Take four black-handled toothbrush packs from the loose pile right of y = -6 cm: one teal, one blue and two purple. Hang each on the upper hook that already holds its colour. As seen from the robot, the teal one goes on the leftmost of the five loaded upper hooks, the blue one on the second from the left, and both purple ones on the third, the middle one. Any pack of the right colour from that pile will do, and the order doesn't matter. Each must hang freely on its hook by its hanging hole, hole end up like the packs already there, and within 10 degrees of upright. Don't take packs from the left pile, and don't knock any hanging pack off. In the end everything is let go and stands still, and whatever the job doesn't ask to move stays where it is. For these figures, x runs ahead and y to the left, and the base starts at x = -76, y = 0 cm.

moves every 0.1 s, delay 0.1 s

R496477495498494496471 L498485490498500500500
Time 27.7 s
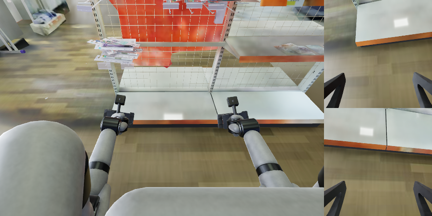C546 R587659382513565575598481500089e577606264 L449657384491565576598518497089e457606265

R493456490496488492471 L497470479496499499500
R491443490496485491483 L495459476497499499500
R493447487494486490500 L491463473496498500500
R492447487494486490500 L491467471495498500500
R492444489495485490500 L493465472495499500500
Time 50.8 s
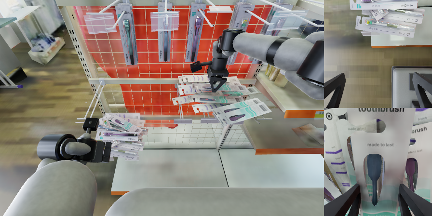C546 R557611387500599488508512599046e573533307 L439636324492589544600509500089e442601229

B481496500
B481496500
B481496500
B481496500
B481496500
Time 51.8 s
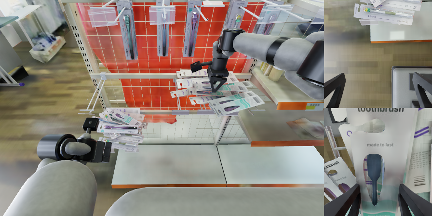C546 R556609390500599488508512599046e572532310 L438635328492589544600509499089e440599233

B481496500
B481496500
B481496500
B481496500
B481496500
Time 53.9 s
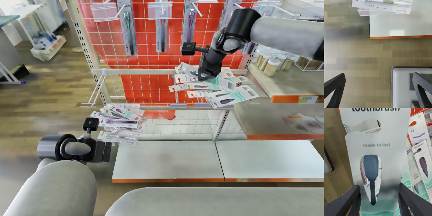C546 R538592378480592535531472591045e595532293 L438640322492589544600509500089e441605227

R489486496510511511500
R490488496510511511500
R489490497510510511500
R489491496510510512500
R491490497509510512500
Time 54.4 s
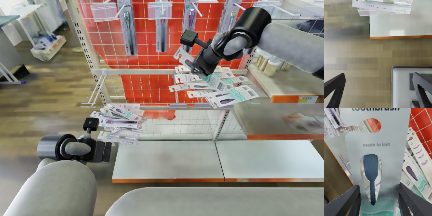C546 R531582378470574560555462574045e600548290 L438640322492589544600509500089e441605227

R490491496509510512500
R489490498510510512500
R487490497509509512500e485553495
R488489498509509513500e479556493
R489489498510509513500
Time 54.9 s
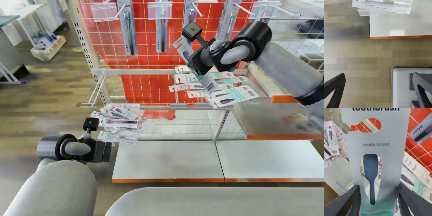C546 R527576378469555578575464556045e596569288 L438640322492589544600509500089e441605227

R490491498510509513500
R492485501511510513500e465549487
R491485501511510514500e458549485
R491487499510509515500
R493489499509509514500
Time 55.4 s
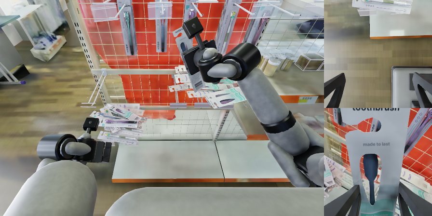C546 R523571378473535590588472537045e583589283 L438640322492589544600509500089e441605227

R494485500511510514500e457531482
R492485499511510515500
R493487499510509515500
R495485501510509514500
R496485502509510514500
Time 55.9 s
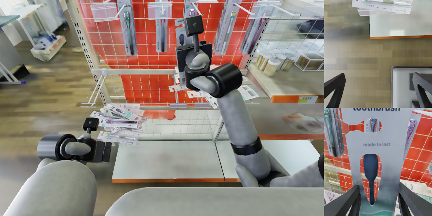C546 R520563379484509598598490517045e562602275 L438640322492589544600509500089e441605227

R497484502505506509500e460505491
R498483502501502504500
R499488502
R501495501
R502500500
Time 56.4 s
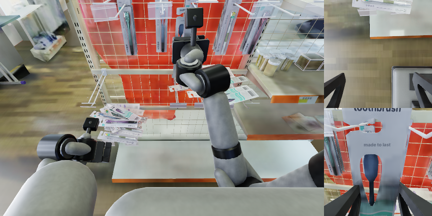C546 R518557379489503599599498511045e551604273 L438640322492589544600509500089e442605227

R502500500
R502500500
R502501500
hold
hold
R487499502499501499500
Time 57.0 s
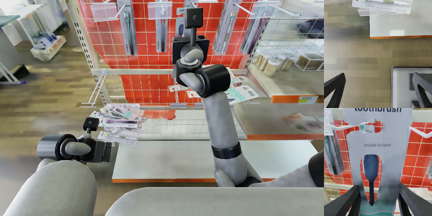C546 R518558379489503599599498511045e550604273 L438640322492589544600509500089e442605227

R476499504498501498500
R477500503498500498500
R485497502
R485499501e477497496
R482500500e476497494
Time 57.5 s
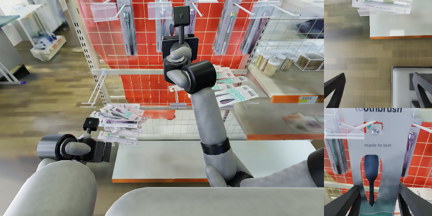C546 R509557381491505599599495510045e544602275 L438640322492589544600509500089e442605227

R486502500
R489501501
R492498500
R494498500e483498492
R493498500e479498490
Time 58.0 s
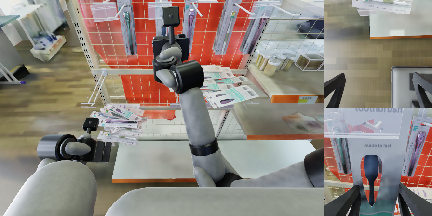C546 R505558381491506599599494509045e538602273 L438640322492589544600509500089e442605227

R489500500
R491500500
R493498500
R496498500e488498493
R498499500e489498493
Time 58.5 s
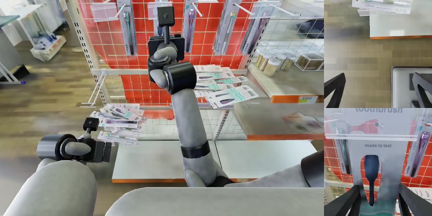C546 R502558381491506599599495510045e532601271 L438640322492589544600509500089e442605227

R497499500
R497500500
R497498500
R497498500
R498499500
R498499500
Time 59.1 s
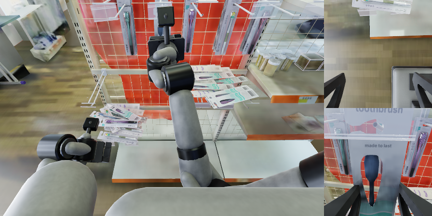C546 R502558381491506599599495509045e530601270 L438640322492589544600509500089e442605227

R499499500
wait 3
R499499502
R499498505
R500498508
R502497510e490494501
R504498511e489494501
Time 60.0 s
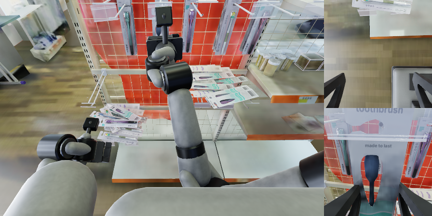C546 R500558382489506599599495511045e529600270 L438640322492589544600509500089e442605227

R506501511
R506506511
R506504510
R504501508
R504500507
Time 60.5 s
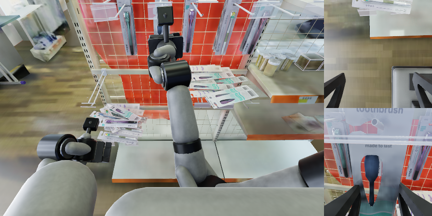C546 R501559387489506599599496511045e527599271 L438640322492589544600509500089e442605227

R504501508
R504501508
R503500506
R502499503
R502498502
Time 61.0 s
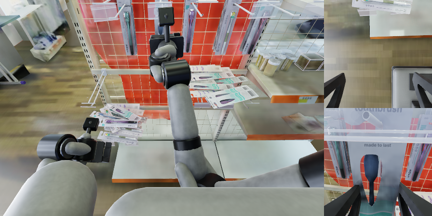C546 R502560389490506599599496510045e527598272 L438640322492589544600509500089e442605227

R503498502
R503499502
R502499502
R501499501
hold
R501498500
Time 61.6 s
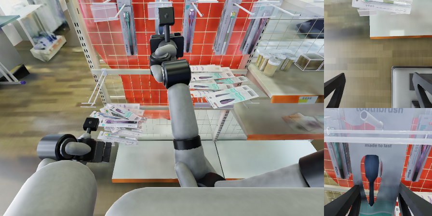C546 R502560390490506599599496510045e527598272 L438640322492589544600509500089e442605227

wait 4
R501499500500500500515
R501499500500500500515
R500499500500500500509
hold
hold
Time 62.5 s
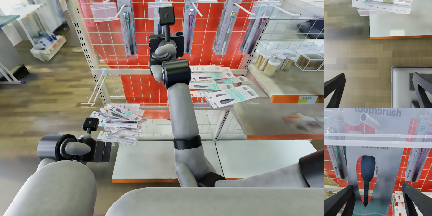C546 R502560390490506599599496510059e527598272 L438640322492589544600509500089e442605227

hold
R502499487
R503498473
R507508473497496495500
R514524482493493490500
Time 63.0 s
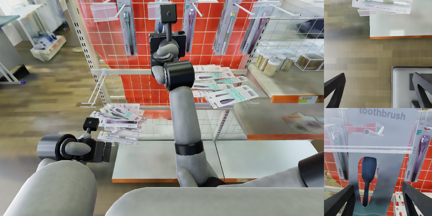C546 R503558383487505599599495513059e531601270 L438640322492589544600509500089e442605227

R519524489492490486500
R517515491493488485500
R520511492493489485500
R522513492493489485500
R524514492493488485500
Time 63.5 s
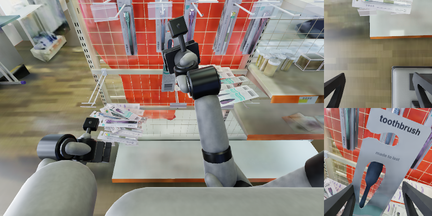C546 R512569378471524593591476535059e550604271 L438640322492589544600509500089e442605227

R526514493493488485500
R527514493493488485500
R527515493493488485500
R529515493492488485500
R530515493492488485500
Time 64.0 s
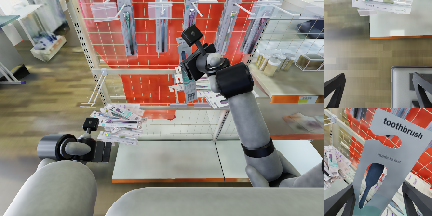C546 R525577375460544580573462557059e575599274 L438640322492589544600509500089e441605227

R532515494493489485500
R531515494493488485500
R530515495493487485500
R531515496493487485500
R532519497492488485500
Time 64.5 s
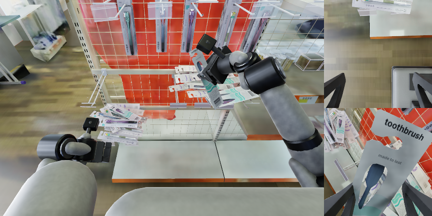C546 R540584372457563565548455575059e595589272 L438640322492589544600509500089e441605227

R532520497492489485500
R531519498492488486500
R531519498492488486500
R531520499492489485500
R529519499492488485500
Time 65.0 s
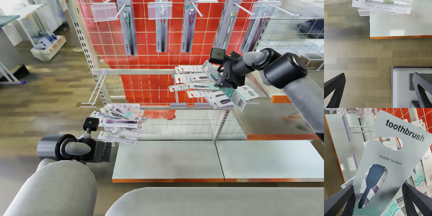C546 R555594371463581546519458589059e607579271 L438640322492589544600509500089e441605227

R528519501492488486500
R525521500492488486500
R522523501492488486500
R522521502492488486500e504474511
R515511502495493491500e504478508
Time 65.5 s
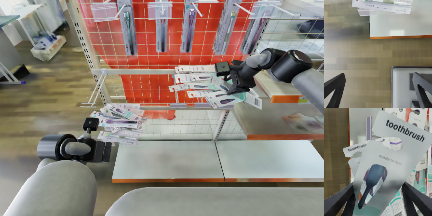C546 R566605372476593527490470595059e611569273 L438640322492589544600509500089e441605227

R512507503497494492500
R510510504496493491500
R511516502495493491500
R504509501497495495500e499487507
R503506502498496496500e499485507
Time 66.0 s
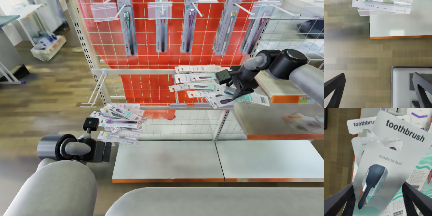C546 R570611372486597518477479595059e610564277 L438640322492589544600509500089e441605227

R504503504499496496500
R506505504499497495500
R503507502498497495500
R500508500497496496500e496491508
R503507502497496496500e497488508
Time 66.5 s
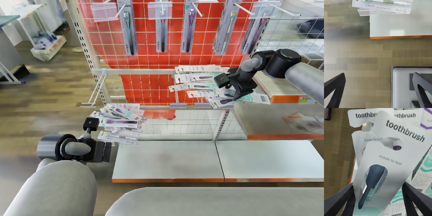C546 R572614373491598515470483594059e609561279 L438640322492589544600509500089e441605227

R504503504499497497500
R502500503
R499500501
hold
hold
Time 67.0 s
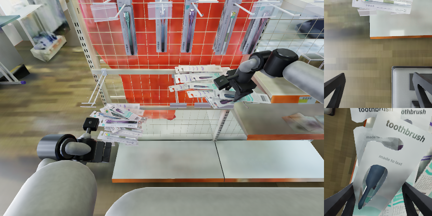C546 R573615374494599513467486593059e608558281 L438640322492589544600509500089e441605227

hold
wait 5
R499492499
R497485498
R496479497500500500495
R496478497500501500495e504479501
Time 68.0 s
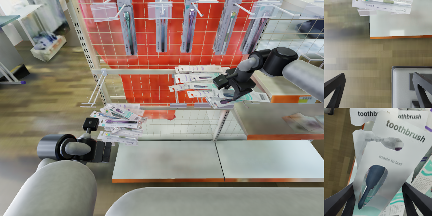C546 R571612374494599514465485593058e608557281 L438640322492589544600509500089e441605227

R500486498499501500495e503483501
R502491500500501500495
R504496501500502500495
R502499499500501500495
R502499499500501500495
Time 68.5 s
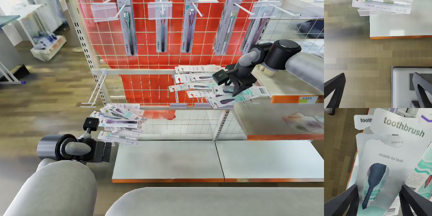C546 R570609373494599514465485593049e609553282 L438640322492589544600509500089e441605227

R502499499
hold
hold
R500498500
R500498500
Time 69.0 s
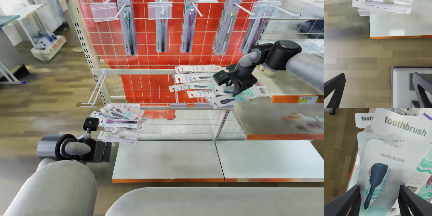C546 R571609373494599513466486593045e609553281 L438640322492589544600509500089e441605227

R500498500
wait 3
R484483501507502502500
R469468502514504504500
R458464502517505507500
R459470503515507509500
R463480502512507509500
R464486500510507509500
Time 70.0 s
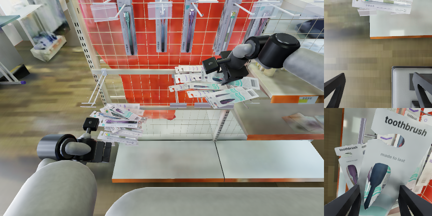C546 R554593375486591539481459589045e610553280 L438640322492589544600509500089e441605227

R471490500507505507500
R470487501508505509500
R468485503510507511500
R473490501507504508500
R474490501506505508500e490508507
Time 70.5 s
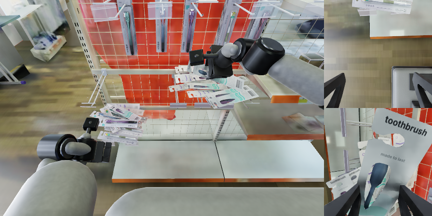C546 R541588375478582552497446584045e607559282 L438640322492589544600509500089e441605227

R472486503509508511500e486511509
R465483502510509513500
R463482501510508514500
R467486501509509514500
R469486501509509515500
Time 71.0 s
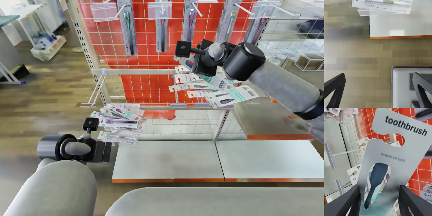C546 R528580377472566570525435572045e598569286 L438640322492589544600509500089e441605227

R470485501509508515500
R471485501509508515500
R474486501509509515500
R475486501509509515500
R477486501508509515500
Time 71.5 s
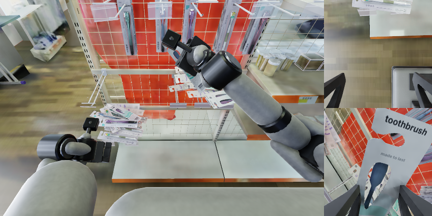C546 R516573379471546584553435554045e582584286 L438640322492589544600509500089e441605227

R478486501508509516500
R480488502508509516500
R481490501508509515500
R481487501508509515500
R482485502508508515500
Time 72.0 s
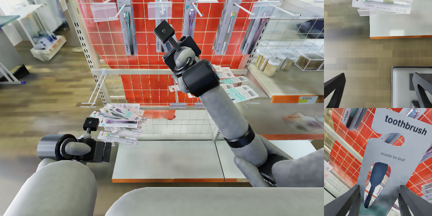C546 R509567379477526594577446534045e562597281 L438640322492589544600509500089e441605227

R484485502508508516500
R486485502508509516500
R486484501508509516500
R486480502509509516500
R488479502506505509500
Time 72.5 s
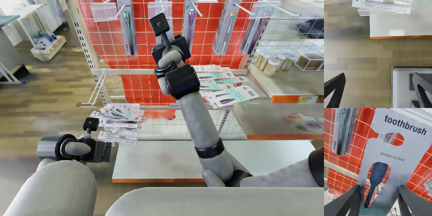C546 R504561381488510599592464515045e545602275 L438640322492589544600509500089e441605227

R490479502502501503500
R494483501
R495489501
R496496500
R496498500
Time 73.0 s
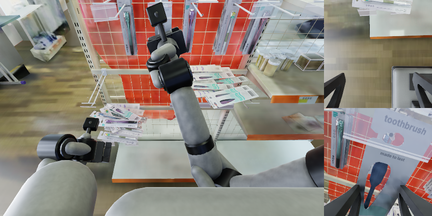C546 R502556381491506599594469511045e538600276 L438640322492589544600509500089e442605227

R496498500e495499498
R496497500
R496497499
R498499500
R498499500
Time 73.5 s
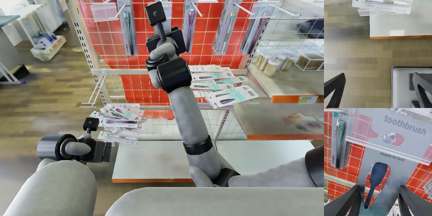C546 R502555381491506599594468511045e537600275 L438640322492589544600509500089e442605227

R498499500
R499498499
R500497500
R500497500
R501497500
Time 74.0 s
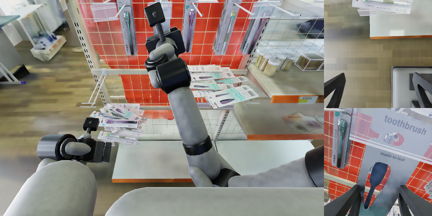C546 R501556381490506599594468511045e537600275 L438640322492589544600509500089e442605227

hold
hold
R500499503
R500498505
R501499508
R503499510
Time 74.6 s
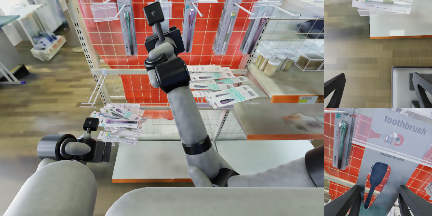C546 R501556382490506599594468512045e536599276 L438640322492589544600509500089e442605227

R502500511
R502500511e493497500
R503502511e493498500
R504503509
R503504508
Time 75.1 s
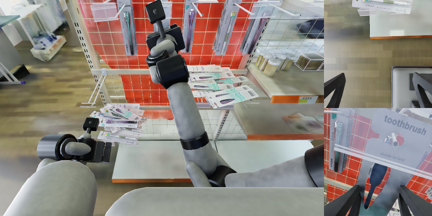C546 R501556387490505599594468512045e535598277 L438640322492589544600509500089e442605227

R502503507
R502502507
R503503508
R501502506
R500500503
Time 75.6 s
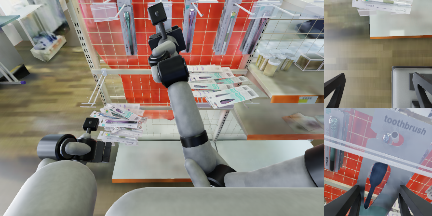C546 R503558390491506599594468511045e534598277 L438640322492589544600509500089e442605227

R500499502
hold
hold
hold
hold
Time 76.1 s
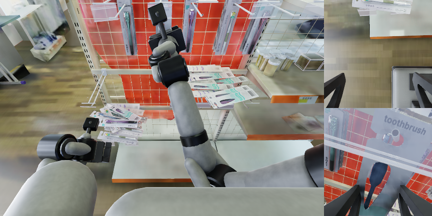C546 R503558390490506599594468511045e534598277 L438640322492589544600509500089e442605227

hold
hold
R500499500500500500530
R500499500500500500530
R500499500500500500519
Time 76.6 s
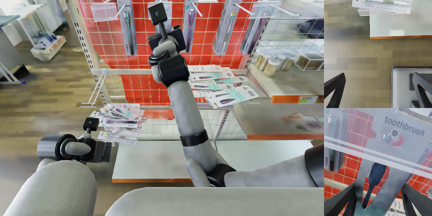C546 R503558390490506599594468511064e534598277 L438640322492589544600509500089e442605227

hold
hold
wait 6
R499502500
R498505500
R498506500
